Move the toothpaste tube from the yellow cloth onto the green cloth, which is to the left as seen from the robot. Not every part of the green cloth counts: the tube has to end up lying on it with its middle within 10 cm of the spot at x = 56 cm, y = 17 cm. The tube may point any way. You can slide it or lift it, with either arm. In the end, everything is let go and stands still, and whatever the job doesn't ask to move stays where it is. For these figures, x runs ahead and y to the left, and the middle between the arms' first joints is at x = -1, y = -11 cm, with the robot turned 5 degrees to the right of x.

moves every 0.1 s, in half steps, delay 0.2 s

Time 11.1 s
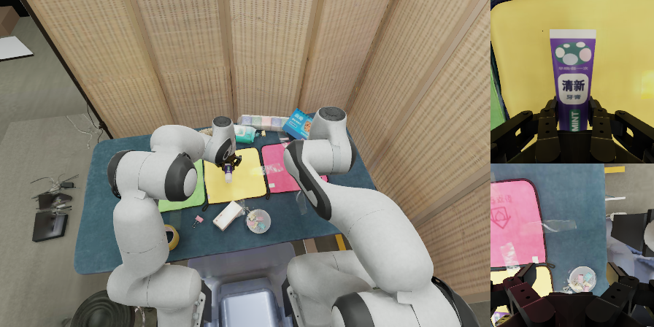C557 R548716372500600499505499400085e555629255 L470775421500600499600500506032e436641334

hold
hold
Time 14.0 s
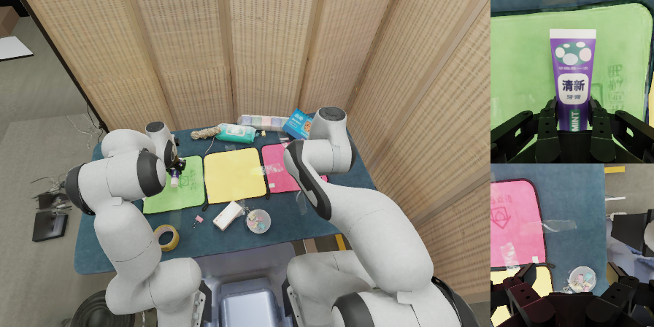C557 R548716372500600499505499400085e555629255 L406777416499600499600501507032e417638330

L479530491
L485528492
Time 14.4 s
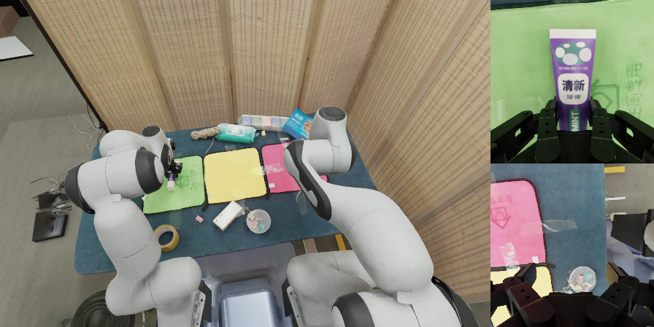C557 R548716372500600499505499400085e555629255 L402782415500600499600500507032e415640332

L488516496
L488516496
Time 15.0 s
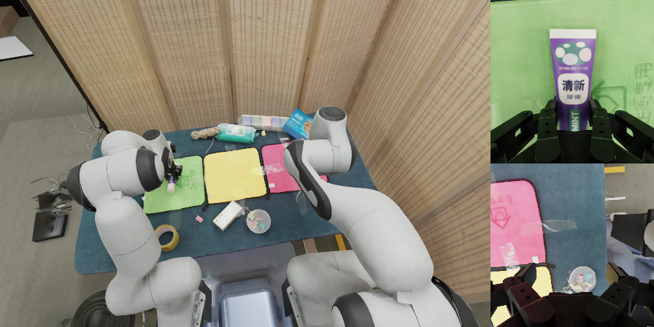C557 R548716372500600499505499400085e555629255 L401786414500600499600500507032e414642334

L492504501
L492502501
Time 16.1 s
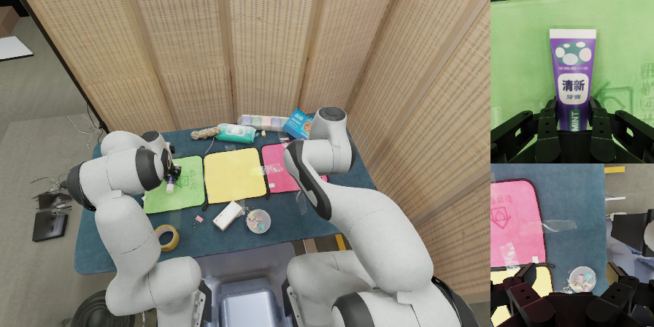C557 R548716372500600499505499400085e555629255 L399787414500600500600500506032e413642335

L502500500500500500540
L502500498500500500540
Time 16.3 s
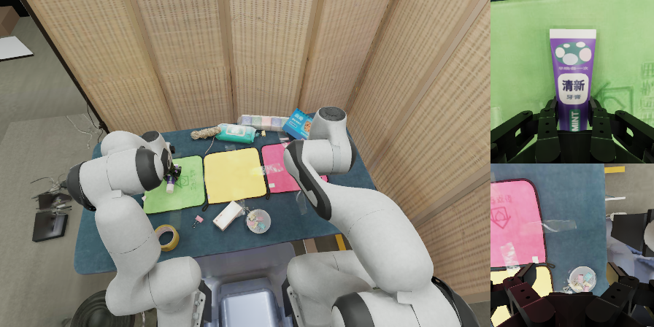C557 R548716372500600499505499400085e555629255 L399787414500600500600500506037e413642335

L502500498500500500535
L502500498500500500526
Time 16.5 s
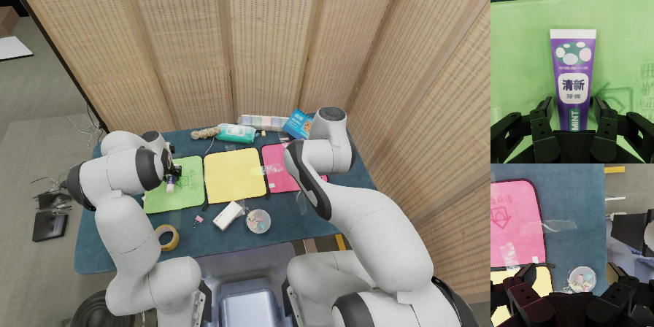C557 R548716372500600499505499400085e555629255 L399787415500600500600500506055e413642335

L502500498500500500517
L502500498500500500508
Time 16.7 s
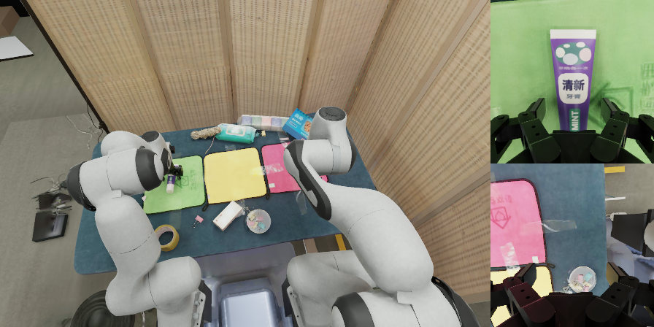C557 R548716372500600499505499400085e555629255 L399787415500600500600500506073e413642335

hold
hold
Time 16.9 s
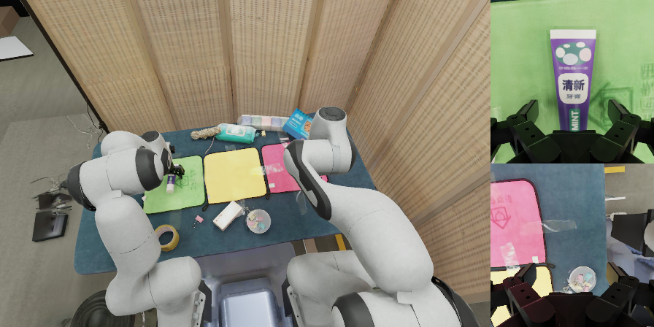C557 R548716372500600499505499400085e555629255 L399787415500600500600500506085e413642335

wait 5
L500476498
L500452498
L500408498
L501370494
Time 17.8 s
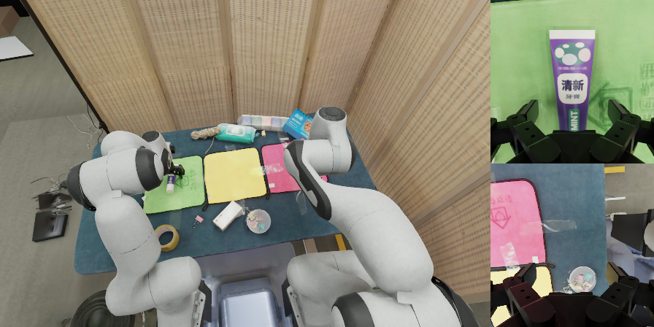C557 R548716372500600499505499400085e555629255 L400787415500600500600500506085e414642334

L502360488
L503364482
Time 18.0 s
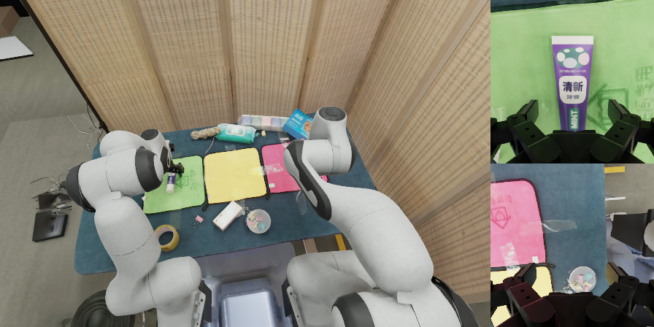C557 R548716372500600499505499400085e555629255 L399782416500600501600500506085e414640332

L503406478
L503446476
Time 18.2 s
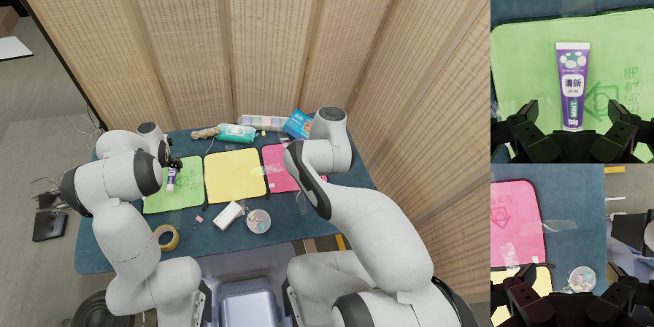C557 R548716372500600499505499400085e555629255 L399773417499600502600501506085e416636327

L504478474494500497500
L503496476494500497500
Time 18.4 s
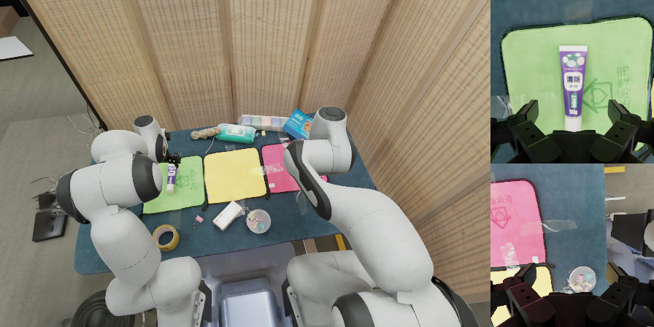C557 R548716372500600499505499400085e555629255 L399765417499600502600501506085e417633323

L503498480494500497500
L502496484
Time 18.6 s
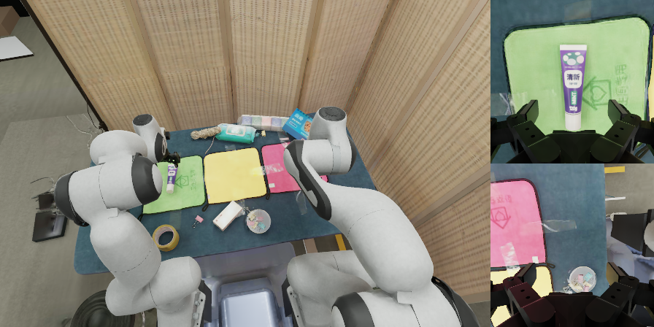C557 R548716372500600499505499400085e555629255 L399764417499600502600501506085e418632322

L502492488
L499490492
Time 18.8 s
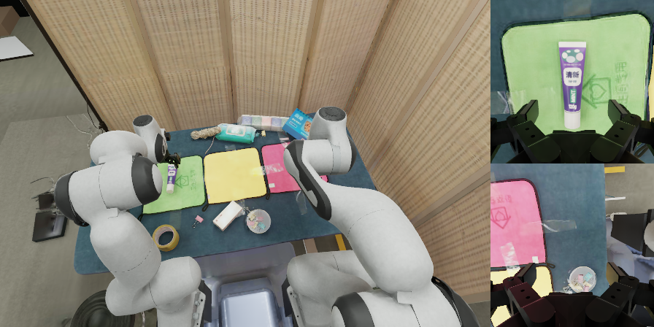C557 R548716372500600499505499400085e555629255 L400764416499600501600500506085e418632322

L499490496
L498494498
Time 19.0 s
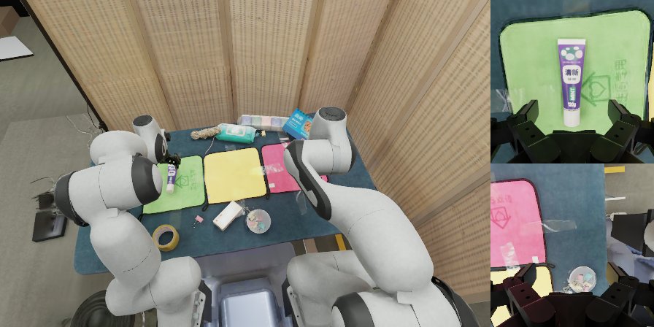C557 R548716372500600499505499400085e555629255 L400764415500600500600500506085e418632321

hold
hold
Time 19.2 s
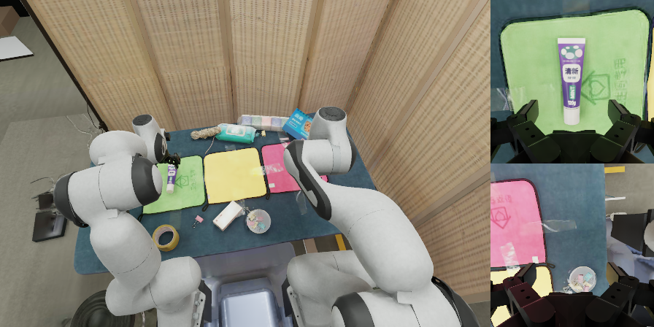C557 R548716372500600499505499400085e555629255 L400763415500600500600500506085e418632321

hold
hold
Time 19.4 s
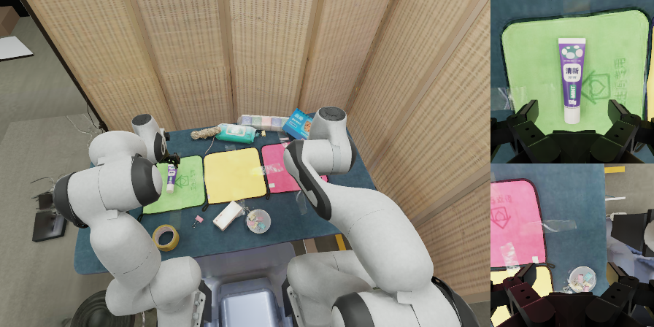C557 R548716372500600499505499400085e555629255 L400763414500600500600500506085e418632320

hold
hold
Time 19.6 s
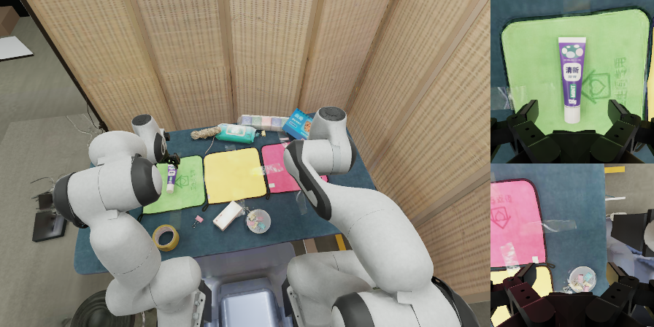C557 R548716372500600499505499400085e555629255 L400763414500600500600500506085e418632320

hold
hold
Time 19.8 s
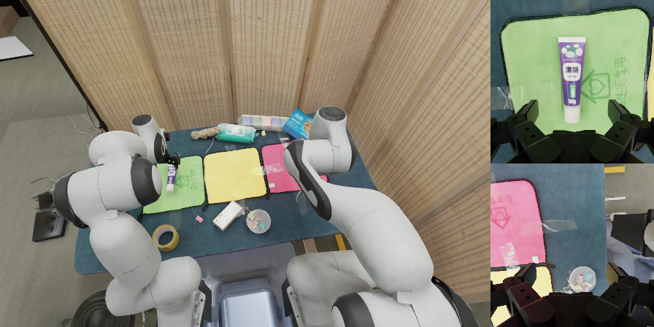C557 R548716372500600499505499400085e555629255 L400763414500600500600500506085e418632320

hold
hold
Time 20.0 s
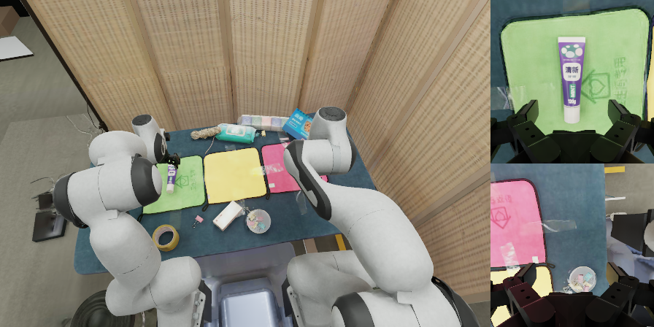C557 R548716372500600499505499400085e555629255 L400763414500600500600500506085e418632320

hold
hold
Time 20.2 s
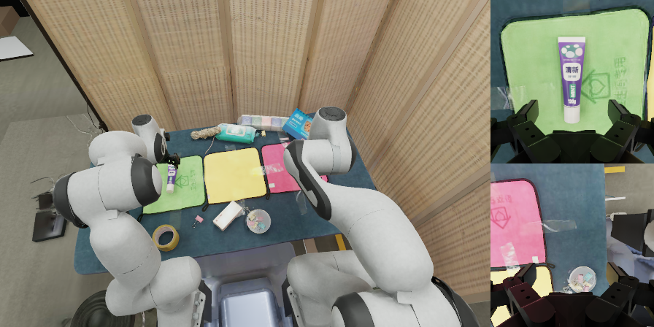C557 R548716372500600499505499400085e555629255 L400763414500600500600500506085e418632320

hold
hold
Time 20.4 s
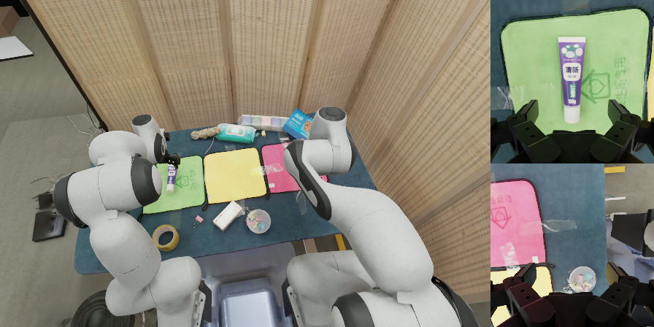C557 R548716372500600499505499400085e555629255 L400763414500600500600500506085e418632320

hold
hold
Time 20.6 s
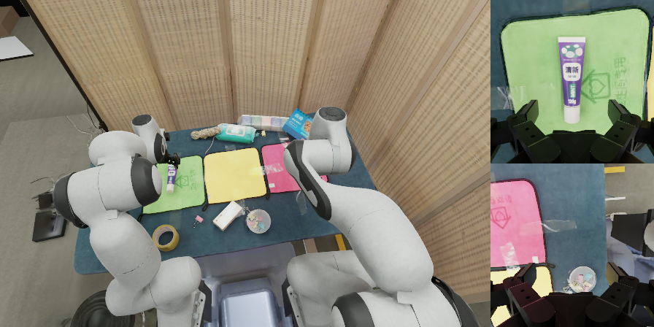C557 R548716372500600499505499400085e555629255 L400763414500600500600500506085e418632320

hold
hold
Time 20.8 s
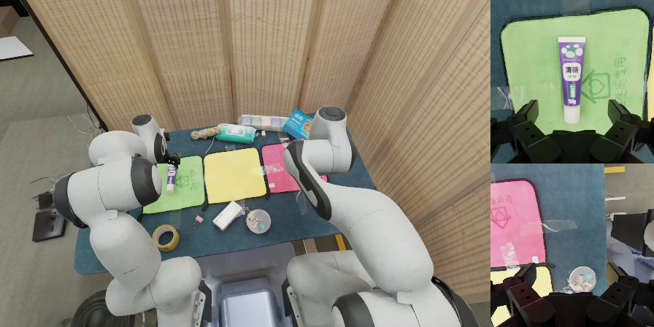C557 R548716372500600499505499400085e555629255 L400763414500600500600500506085e418632320

done
